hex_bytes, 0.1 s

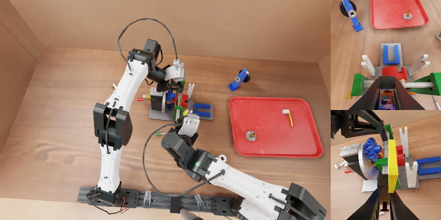R 67 696 250, -4 47 88, 95 28 -11, 14. L 69 683 403, 78 62 -9, -11 0 -99, 18. Camera 868, 1 92 40, 100 -2 0

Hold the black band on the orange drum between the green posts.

7FB81381C7FB8127F8FFF800800800800800800F90
